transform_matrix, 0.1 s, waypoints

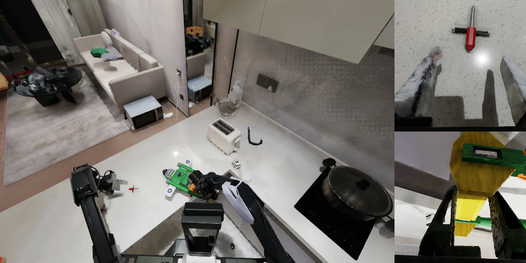R 343 -45 81, 32 -14 -94, 35 94 -2, 29. L 377 465 42, 21 -73 -65, -97 -25 -4, 66. Camera -50 2 966, 70 3 -72, 4 -100 0
right matrix: -0.879 0.354 0.318 0.343 0.326 0.935 -0.138 -0.045 -0.347 -0.018 -0.938 0.081; gripper: 0.029
left matrix: 0.138 -0.967 0.214 0.377 -0.637 -0.252 -0.729 0.465 0.759 -0.035 -0.650 0.042; gripper: 0.066

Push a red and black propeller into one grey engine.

right matrix: -0.880 0.352 0.320 0.344 0.324 0.936 -0.138 -0.045 -0.348 -0.018 -0.937 0.081; gripper: 0.017
left matrix: 0.165 -0.964 0.209 0.373 -0.619 -0.266 -0.739 0.463 0.767 -0.007 -0.641 0.041
